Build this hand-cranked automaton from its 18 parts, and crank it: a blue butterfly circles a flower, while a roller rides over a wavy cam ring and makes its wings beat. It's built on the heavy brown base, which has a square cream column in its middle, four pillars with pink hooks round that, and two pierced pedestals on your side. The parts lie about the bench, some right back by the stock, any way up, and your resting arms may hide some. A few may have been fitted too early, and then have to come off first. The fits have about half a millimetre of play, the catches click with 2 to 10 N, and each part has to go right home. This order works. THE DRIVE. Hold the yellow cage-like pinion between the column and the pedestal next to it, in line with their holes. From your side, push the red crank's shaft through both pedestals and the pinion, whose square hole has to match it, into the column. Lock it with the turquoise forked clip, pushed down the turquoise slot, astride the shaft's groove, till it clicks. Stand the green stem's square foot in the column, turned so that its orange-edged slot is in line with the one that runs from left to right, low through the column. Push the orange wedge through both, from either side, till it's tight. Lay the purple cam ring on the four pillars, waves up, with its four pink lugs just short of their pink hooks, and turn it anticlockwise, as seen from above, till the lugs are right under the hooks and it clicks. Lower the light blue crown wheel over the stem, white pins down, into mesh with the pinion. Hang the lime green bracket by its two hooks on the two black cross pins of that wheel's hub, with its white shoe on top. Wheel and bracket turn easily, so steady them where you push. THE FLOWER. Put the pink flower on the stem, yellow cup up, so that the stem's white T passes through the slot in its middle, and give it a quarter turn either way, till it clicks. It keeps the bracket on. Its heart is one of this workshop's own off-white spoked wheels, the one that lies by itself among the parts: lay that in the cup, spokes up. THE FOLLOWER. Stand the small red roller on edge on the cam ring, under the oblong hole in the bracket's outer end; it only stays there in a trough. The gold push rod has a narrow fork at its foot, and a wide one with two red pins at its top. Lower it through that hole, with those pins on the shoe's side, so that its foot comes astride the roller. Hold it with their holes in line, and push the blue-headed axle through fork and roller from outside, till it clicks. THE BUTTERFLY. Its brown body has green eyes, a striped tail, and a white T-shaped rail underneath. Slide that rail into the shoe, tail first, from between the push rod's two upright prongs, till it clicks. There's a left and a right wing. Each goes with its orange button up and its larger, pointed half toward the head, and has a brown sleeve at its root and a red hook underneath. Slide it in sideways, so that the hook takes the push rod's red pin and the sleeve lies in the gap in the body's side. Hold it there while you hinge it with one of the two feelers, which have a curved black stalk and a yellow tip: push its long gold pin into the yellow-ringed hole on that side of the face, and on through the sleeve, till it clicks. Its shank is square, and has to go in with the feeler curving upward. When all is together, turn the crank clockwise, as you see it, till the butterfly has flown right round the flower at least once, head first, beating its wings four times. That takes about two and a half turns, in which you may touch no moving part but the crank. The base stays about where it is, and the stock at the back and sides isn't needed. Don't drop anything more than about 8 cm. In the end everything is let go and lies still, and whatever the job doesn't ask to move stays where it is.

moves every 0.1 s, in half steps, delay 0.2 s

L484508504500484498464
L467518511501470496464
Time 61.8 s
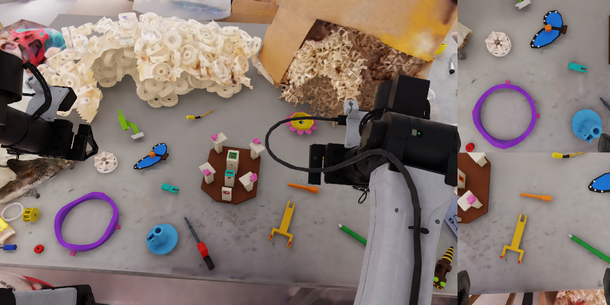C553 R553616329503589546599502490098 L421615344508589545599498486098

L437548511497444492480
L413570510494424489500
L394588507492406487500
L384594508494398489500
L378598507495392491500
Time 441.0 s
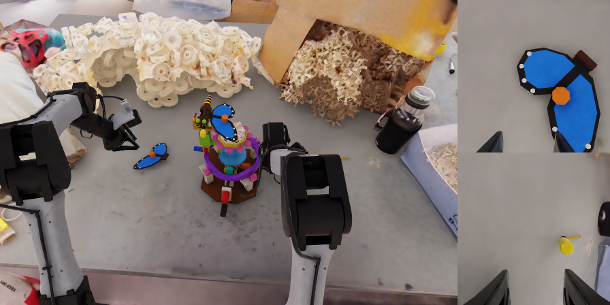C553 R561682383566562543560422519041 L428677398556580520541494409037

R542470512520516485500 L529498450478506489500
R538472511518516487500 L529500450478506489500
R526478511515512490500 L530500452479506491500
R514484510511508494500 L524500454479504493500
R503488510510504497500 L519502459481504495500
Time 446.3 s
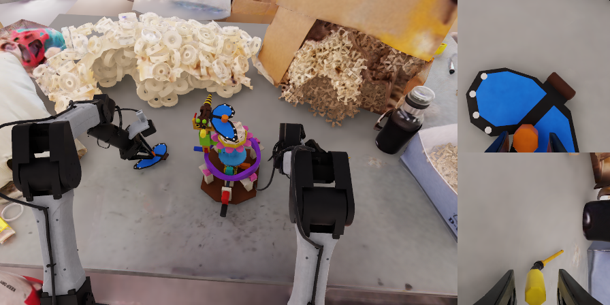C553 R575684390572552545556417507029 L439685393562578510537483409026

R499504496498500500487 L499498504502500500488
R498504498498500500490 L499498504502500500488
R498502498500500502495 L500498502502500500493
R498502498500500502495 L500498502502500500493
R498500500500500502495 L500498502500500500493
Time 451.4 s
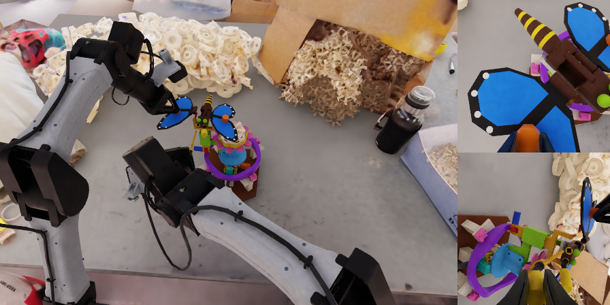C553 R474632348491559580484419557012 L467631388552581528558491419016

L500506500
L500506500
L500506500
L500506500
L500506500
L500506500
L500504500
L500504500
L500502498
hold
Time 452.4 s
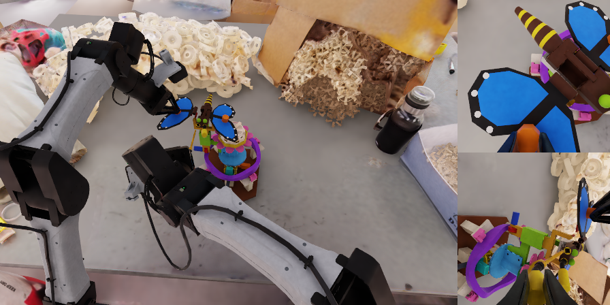C553 R474631348490558581484419557012 L467631389552581528558490419016

hold
R502500502 L502504500
R503500506500502500490 L506506499
R503500510 L506510501
R504502512500504500490 L505514503498500500490
R504504514 L505514503
R502508514 L506512503
R502510512 L506512503
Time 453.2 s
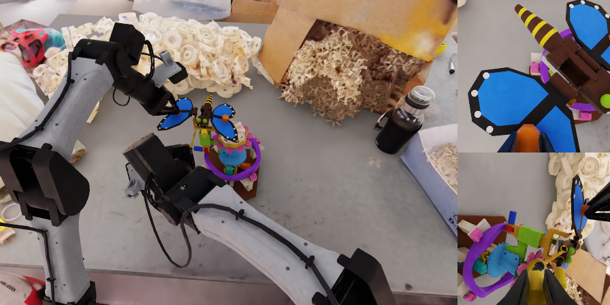C553 R474630349490558581486419556012 L467632389552581527558490419016

R499512508 L505510503
R499512504 L505510503
R499512504 L505510503
R499512504 L503510504
R499512504 L503510504
R499510504 L503508504
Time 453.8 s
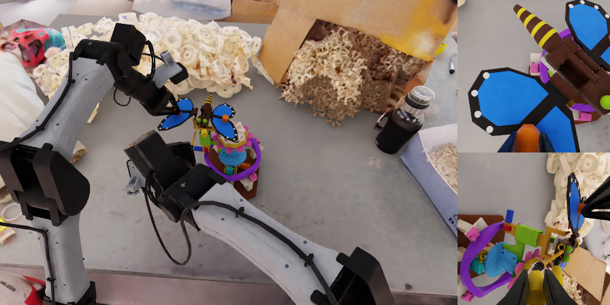C553 R475630350491558581486418556012 L468632389552581527558490419016

R498508502 L502504502
hold
hold
hold
hold
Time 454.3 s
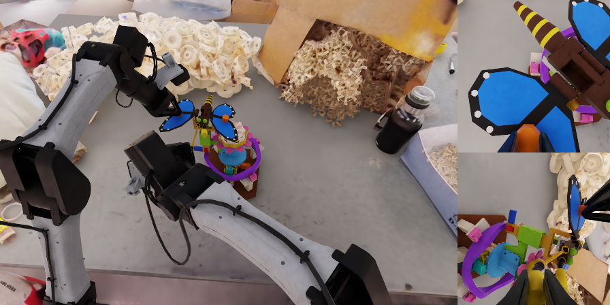C553 R474631351492558581486419557012 L468634389552581527558490420016

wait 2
R500500502 L502496498
L506496497500502500490
R501500504 L508496497
R499500504500502500490 L512494498502504500490
R499500504 L512494498
R499498504 L510494501
R501494504 L510494501502504500490
R501492504 L510496503
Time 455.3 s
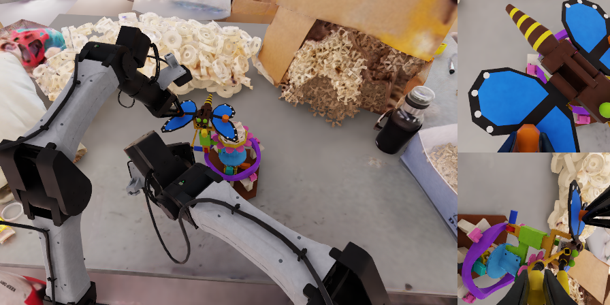C553 R474632351492559580485420557012 L470634388552581526557490419016

R501492504 L508496503
R500494502 L508496501
L508496501
L508496501
L506496501
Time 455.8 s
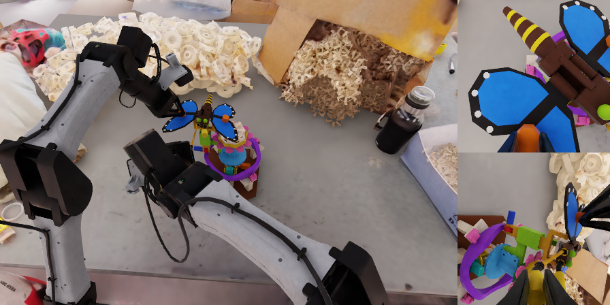C553 R474631352492558581486419557012 L470634388552581526557490418016

L506496501
L504496499
L502496498
hold
hold
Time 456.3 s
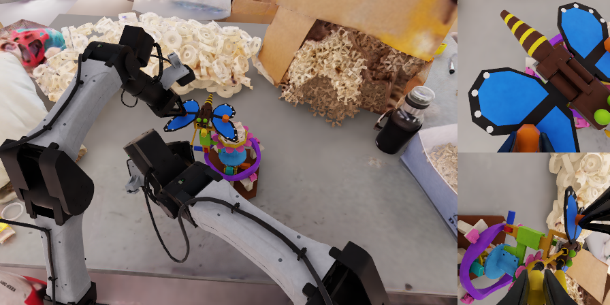C553 R474631352492558581486419557012 L471634389552581526556490418016

hold
hold
hold
hold
R502500502
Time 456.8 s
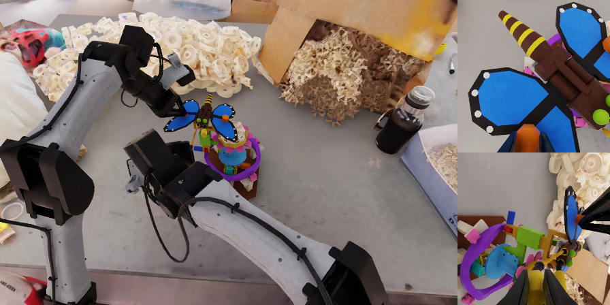C553 R474631352492558581486419557012 L472633388552581526556490418016

R504500501
R504500501
R503500504500502500490
hold
R501500504
R501500504
R501498506
R501498506
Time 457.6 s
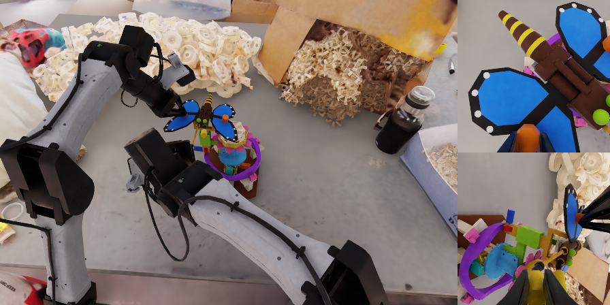C553 R475631352493558581487419557012 L472633388552581526556490418016

R499500506
hold
hold
hold
hold
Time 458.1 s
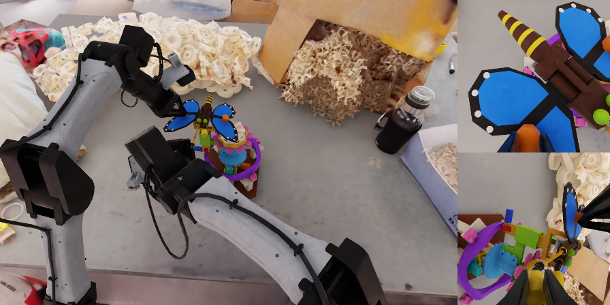C553 R475631353493558581487419557012 L472633388552581526556490418016

R500496502503500504490 L501502494498498500490
R501494504507500509490 L502504486496494501490
R501496508505500507490 L502504488496494501490
R503500508 L500502488
R503500510 L498502488
R502500514 L498502488
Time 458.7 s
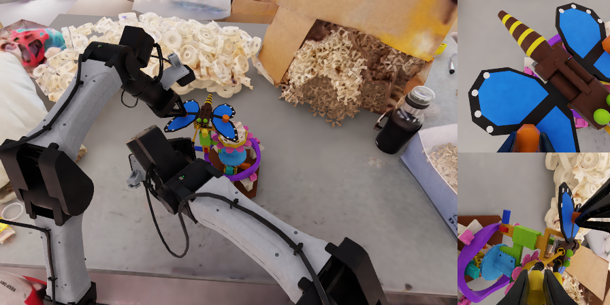C553 R475631354493557582489418556012 L472634388552581526557490418016

R502500518 L498502488
R503500520 L498502488
R501500522 L498502488
R503498522 L497502490
R501498522 L497502492
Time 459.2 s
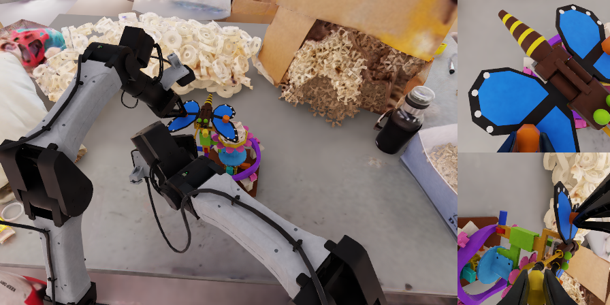C553 R475631357492557582490418556012 L472634388553581526558489419016

R501498520 L497504496
R503498520 L497504494
R502500516 L497504494
R502498512 L497504494
R501498508 L497504496
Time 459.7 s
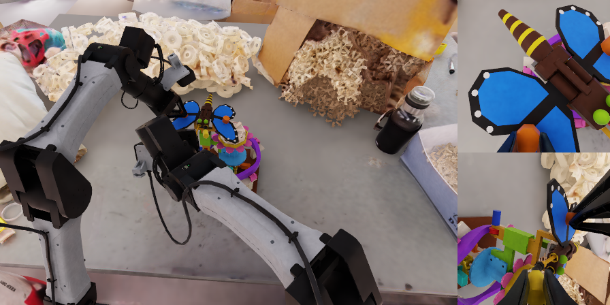C553 R476631361492557582490418556012 L472633387552581527558489419016

R501498506 L497504496
R501498504 L498504498
R499498504 L498504498
R498498502 L498504498
hold
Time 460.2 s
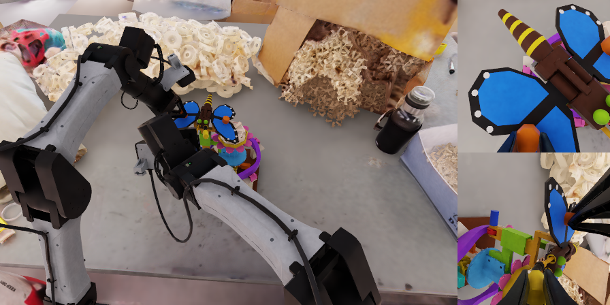C553 R476631361492557582490418556012 L472633387552581527558489419016

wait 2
R505494503505496503490 L501496496502498498490
R511490505507494507490 L503490490501496496490
R511496507504496497490 L504492487
R510498503502500486490 L505496493
R511494505502500498490 L507496495500500498490
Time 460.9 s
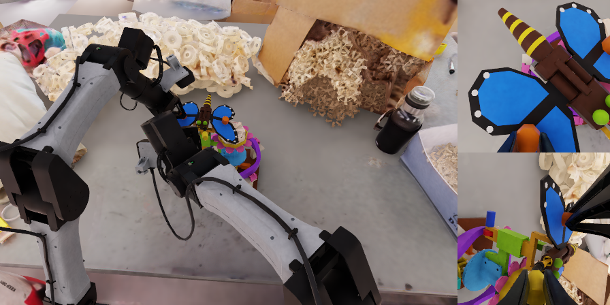C553 R477631363490556582489417555012 L471633386551581527559489420016

R510490513504502512490 L508498497
R510494517502502502490 L507498495
R511498519501504490490 L507500495
R509490523504504499490 L508504483494504499490
R510484531508506515490 L508506471488506500490
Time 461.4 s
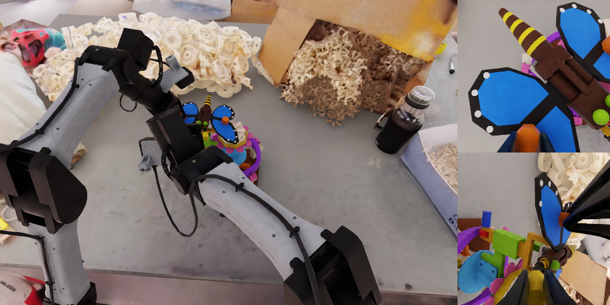C553 R477631364489556582488417555012 L471633386551581528560489421016

R518480530511508509490 L511508460483508496490
R525478533512512498490 L513510450479512497490
R525474533514514496490 L514512444477512497490
R523468535516514500490 L516512437475514497490
R525468535518516502490 L516512441477514495490
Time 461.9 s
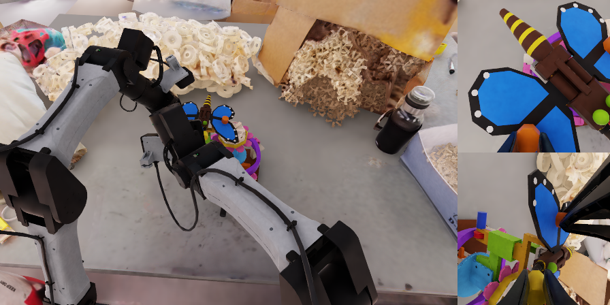C553 R477631367488557582488418556012 L471633386551581528560490421016

R525468533518516502490 L517510445479512495490
R515486518508508499490 L511504474490506497490
R504504501500502498490 L505498503502500498490
R503502504 L503498506
R501500504502502500490 L503498506
R501498504 L503500504
R503500504 L505500503
R503498504 L505500503
R503498504 L504500501
R503498504 L504500501
R501498504 L502500502
R503498504 L502500502
R503498504 L504500501
R501498504 L504500501
R501500504
R503500504
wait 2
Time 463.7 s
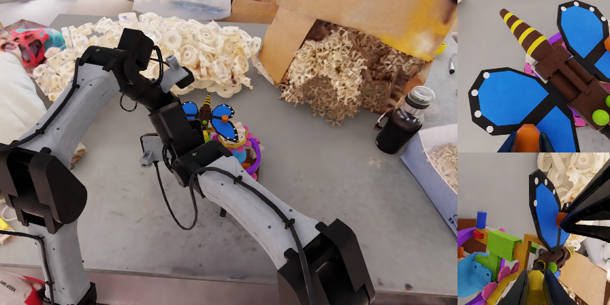C553 R477631367489557581487418556012 L471633386550582529561491421016

hold
hold
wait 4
R497502490498498500533 L494496503502498502526
R495506480494496501533 L487496506502498502526
R502496469494500503525 L480480499502498502519
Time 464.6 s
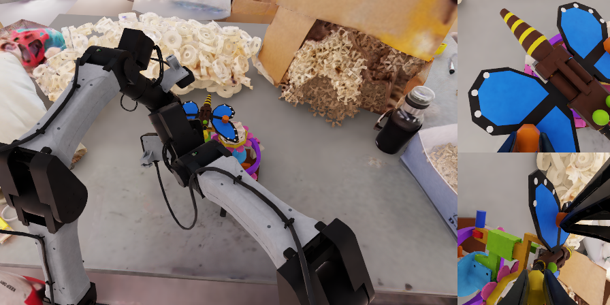C553 R478631368489556582488417555016 L471634386551581528560490421019

R506492453492504503500 L474460500506500501500
R510482440498514518500 L469446494510494497500
R514476427505522534500 L462444491509488495500
R517504419508536559500 L464458477509480489500
R520528425515548581500 L471458464510472483500
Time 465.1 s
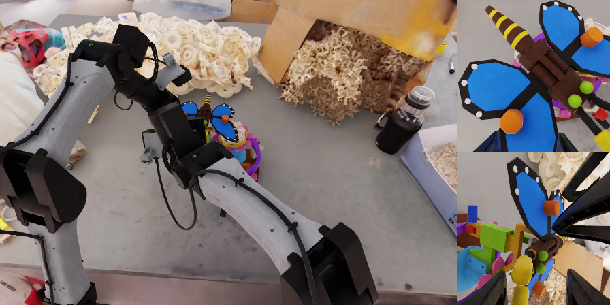C553 R480628366493553585494415552044 L470630382554581524559484421040

R525566430516558599500 L477468449509466477500
R526584436519564610500 L483472452510460472500
R527590436525564620500 L493496463506456467500
R528586438531562625500 L502512473503452461500
R528580438536558628500 L513536490498448454500
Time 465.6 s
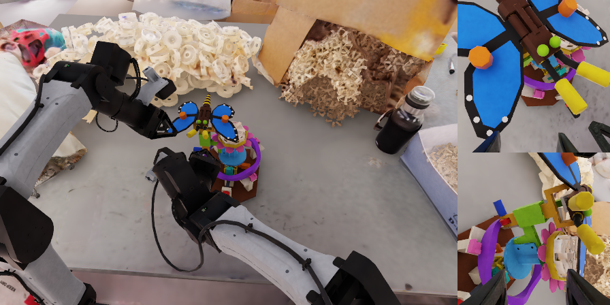C553 R486642353501543590546420537044 L466630367559577525567470432040

R526574440540556632500 L522548499493446450500
R522580442540550626500 L527554504490444445500
R524590442536544618500 L529554506488444441500
R523584446530536601500 L534558511488448441500
R522576453526528587500 L537556519488450441500
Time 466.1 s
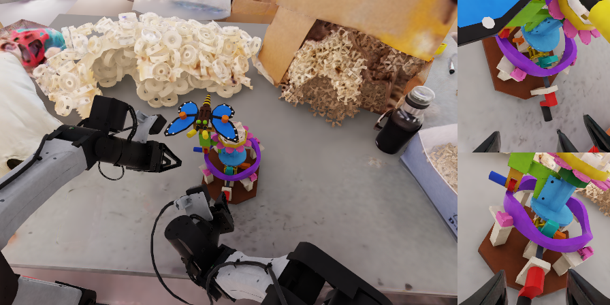C553 R493664340512528595593464499044 L468648355568568528573442464040

R511560462516516556500 L546556538491456447500
R508556469504506528500 L552560553493462450500
R501530478500500514500 L555564565495468460500
R500518484497496506500 L551564566496472468500
R500514486494496501500 L536542560503476479500
